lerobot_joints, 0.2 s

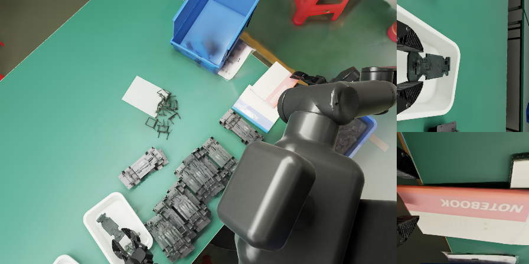R joints 51 -33 -8 -47 44 -25 -35, -59 -598 12, 64 -29 -71, 66 -26 71, 56. L joints 24 28 -3 -90 20 -4 -11, 388 305 92, 85 -25 -47, -28 -96 0, 44. Camera 172 34 1224, 8 -19 -98, -93 -37 0
{"right_j1.pos": 51.2, "right_j2.pos": -32.7, "right_j3.pos": -7.7, "right_j4.pos": -47.0, "right_j5.pos": 43.9, "right_j6.pos": -24.5, "right_j7.pos": -35.3, "right_grip.pos": 53, "left_j1.pos": 24.3, "left_j2.pos": 27.9, "left_j3.pos": -2.8, "left_j4.pos": -89.8, "left_j5.pos": 19.9, "left_j6.pos": -3.6, "left_j7.pos": -11.4, "left_grip.pos": 42}

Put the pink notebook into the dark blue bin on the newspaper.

{"right_j1.pos": 43.3, "right_j2.pos": -33.5, "right_j3.pos": -4.7, "right_j4.pos": -38.0, "right_j5.pos": 45.3, "right_j6.pos": -26.9, "right_j7.pos": -36.5, "right_grip.pos": 50, "left_j1.pos": 20.7, "left_j2.pos": 25.9, "left_j3.pos": -4.5, "left_j4.pos": -81.6, "left_j5.pos": 18.3, "left_j6.pos": -8.0, "left_j7.pos": -12.9, "left_grip.pos": 26}
